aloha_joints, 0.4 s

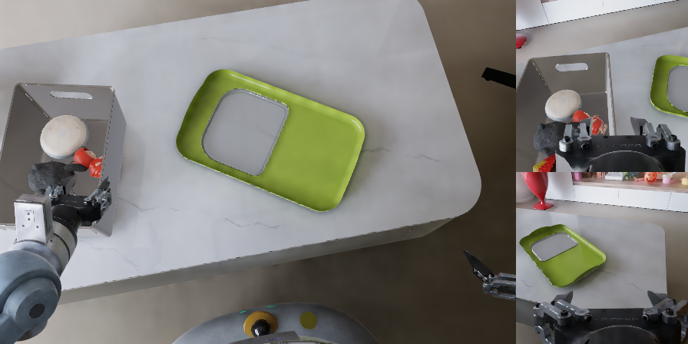R joints -145 74 87 133 42 -7 -38, 195 -385 242, 78 23 -59, 27 -96 -1, 104. L joints 61 -15 -3 -132 -81 26 -40, 427 241 184, 69 -14 -71, -25 -97 -6, 55. Camera 117 2 1016, 31 -6 -95, -19 -98 0
[1.072, -0.269, -0.047, -2.306, -1.413, 0.461, -0.699, 0.53, -2.527, 1.284, 1.513, 2.315, 0.737, -0.121, -0.657, 1.00]

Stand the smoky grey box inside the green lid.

[1.024, -0.353, -0.015, -2.250, -1.365, 0.511, -0.687, 0.54, -2.527, 1.284, 1.513, 2.315, 0.737, -0.121, -0.657, 1.00]
